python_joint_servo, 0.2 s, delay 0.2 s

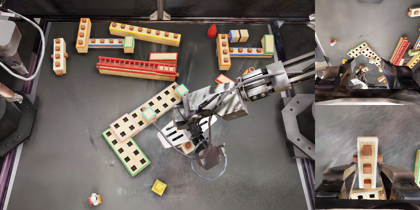R joints 8 18 14 -2 58 -111, -46 -66 55, 1 0 -100, -51 86 0, 31. L joints -10 -46 31 5 85 -13, -10 283 285, 0 -32 -95, 100 2 0, 53. Camera -254 2 729, 41 0 -91, 1 -100 0
right.servo_j([0.142, 0.322, 0.240, -0.030, 1.014, -1.939])
right.gripper.move(0.031)
left.servo_j([-0.175, -0.796, 0.547, 0.082, 1.488, -0.232])
left.gripper.move(0.053)

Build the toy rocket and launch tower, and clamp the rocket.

right.servo_j([0.142, 0.327, 0.240, -0.033, 1.012, -1.935])
right.gripper.move(0.000)
left.gripper.move(0.054)
